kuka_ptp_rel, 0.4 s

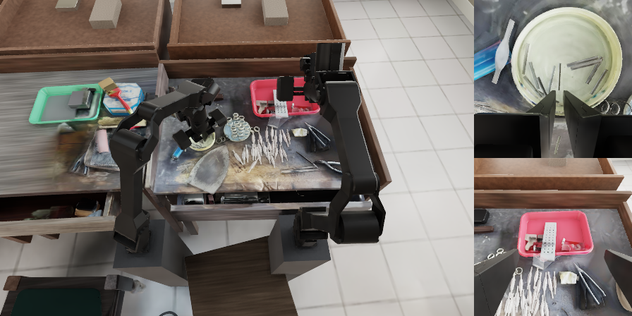R joints 0 71 73 -44 0 0, 357 -252 272, 75 -1 -66, -1 -100 0, 86. L joints -28 119 88 -59 0 -64, 344 66 29, 1 0 -100, 59 -81 1, 8. Camera -183 -35 836, 49 -2 -87, -4 -100 0

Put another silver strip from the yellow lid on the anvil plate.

L: PTP_REL {A1 0.09, A2 0.90, A3 -1.70, A4 2.56, A5 0.00, A6 -0.08}
L: GRIP(7.5)
